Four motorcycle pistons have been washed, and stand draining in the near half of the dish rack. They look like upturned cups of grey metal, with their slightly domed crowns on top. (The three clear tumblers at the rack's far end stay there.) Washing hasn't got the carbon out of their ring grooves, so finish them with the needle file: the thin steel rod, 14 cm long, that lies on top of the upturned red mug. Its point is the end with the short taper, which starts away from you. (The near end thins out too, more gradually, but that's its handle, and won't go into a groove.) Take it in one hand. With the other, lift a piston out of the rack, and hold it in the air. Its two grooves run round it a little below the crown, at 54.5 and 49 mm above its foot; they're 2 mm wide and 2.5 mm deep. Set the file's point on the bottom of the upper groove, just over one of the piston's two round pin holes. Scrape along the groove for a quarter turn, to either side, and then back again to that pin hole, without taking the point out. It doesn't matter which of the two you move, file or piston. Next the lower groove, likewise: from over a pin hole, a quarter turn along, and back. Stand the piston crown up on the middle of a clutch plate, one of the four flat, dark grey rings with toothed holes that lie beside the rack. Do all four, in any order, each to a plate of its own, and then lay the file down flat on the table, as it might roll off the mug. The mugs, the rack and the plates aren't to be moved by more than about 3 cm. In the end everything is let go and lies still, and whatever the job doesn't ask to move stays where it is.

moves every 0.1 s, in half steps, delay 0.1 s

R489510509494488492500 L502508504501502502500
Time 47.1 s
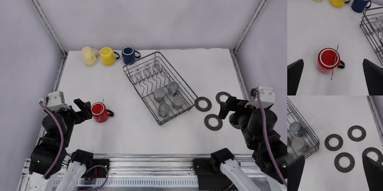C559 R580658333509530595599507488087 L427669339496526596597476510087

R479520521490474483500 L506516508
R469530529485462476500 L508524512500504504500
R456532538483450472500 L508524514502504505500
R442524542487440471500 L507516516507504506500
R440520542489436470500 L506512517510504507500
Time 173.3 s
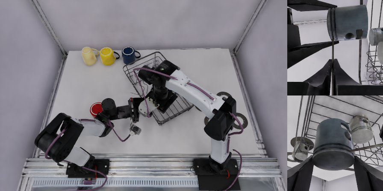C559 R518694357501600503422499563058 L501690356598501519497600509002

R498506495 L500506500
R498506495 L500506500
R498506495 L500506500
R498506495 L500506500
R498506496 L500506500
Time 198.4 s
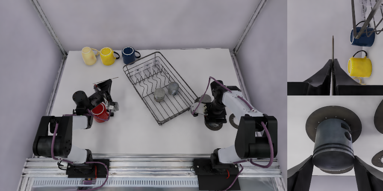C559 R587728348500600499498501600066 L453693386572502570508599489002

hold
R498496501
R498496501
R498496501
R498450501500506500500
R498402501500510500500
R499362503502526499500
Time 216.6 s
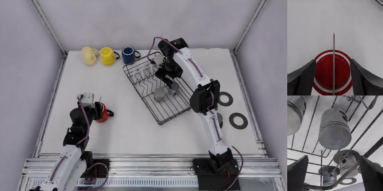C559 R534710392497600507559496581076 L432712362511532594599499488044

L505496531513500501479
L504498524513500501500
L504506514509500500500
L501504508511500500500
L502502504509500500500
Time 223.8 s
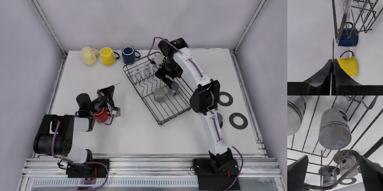C559 R534710392497600507559496581076 L455702383573512568500599483002

L499422518532502499499
L499436512528502498500
L498454505522500499499
L499466503515500500500
L498476501511500500499
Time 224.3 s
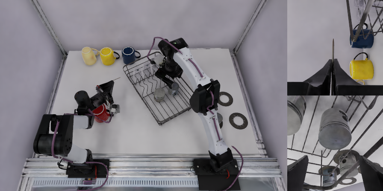C559 R534710392497600507559496581076 L455694386574504567500600494002

L500486500506500499500
L498490501
L500496500
hold
hold
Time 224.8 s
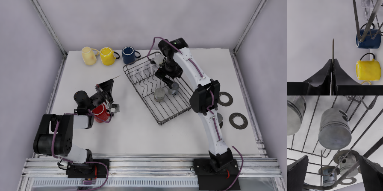C559 R534710392497600507559496581076 L455692386574501567500600498002

hold
R503520501493498499500
R504536500489494496500
R505546502487492495500
R502554505486492493500
R502562505486494493500
R502558505489496494500
R503550503492496497500
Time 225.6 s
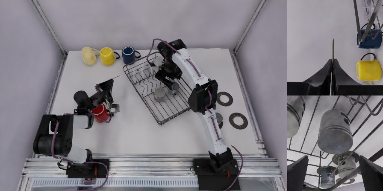C559 R534713392499600502556499583076 L455691386574501567500600498002

R503548503492496497500
R502546505495498498500
R499536512498498501500
R500534511
R500528509
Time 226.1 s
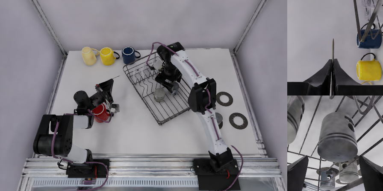C559 R535718391501600498555501584076 L455691386574501567500600498002

R500524509
R501520508
R501518508
R501518506
R502518505
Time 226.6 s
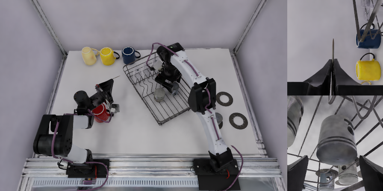C559 R535719391501600499555501584076 L455692386574502567500600498002

R502516504
R501514502
R500512500
R500512500
R500510500
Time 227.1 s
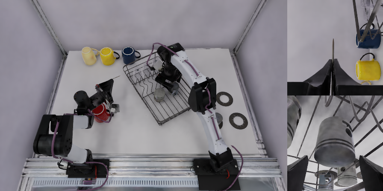C559 R535720392500600499554501584076 L455692386574502567500600498002

R500508500
R503506501
hold
R503498503
R503498501
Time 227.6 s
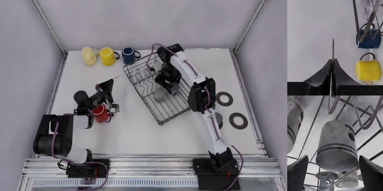C559 R534722391499600497554503584076 L455692386574502567500600498002

R503498501
R503498501501500497460
R503496501501500497460
R500496500499500498460
R498496501500500500460
R496496502501500502460
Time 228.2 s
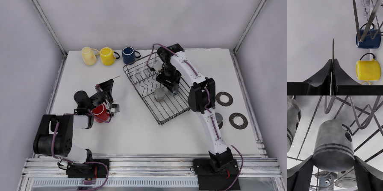C559 R535722392500600497555502584058 L455692386574502567500600498002

R497496499501500502460
R497472499505498502490
R497446499511494504490
R498418501516484506490
R497390503524472509490
R496382502526472510490
R497362497531468510490
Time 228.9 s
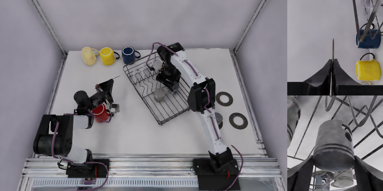C559 R535720393499600500550501587058 L455692386574502567500600498002

R498350495535464510490
R498368495530468508490
R495384485524460505490
R491402475518454501490
R488424464512448497490 L507500497
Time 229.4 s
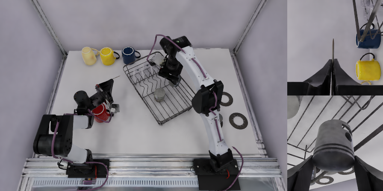C559 R536704394495599511534491594058 L455692386574502567500600498002

R485432456509444496490 L515500495500504500499
R487438451505442496490 L535500486500510500499
R489446450502442495490 L554500478500516500499
R489454452502444495490 L572500470500522500500
R492462449499444494490 L578500465500524500500
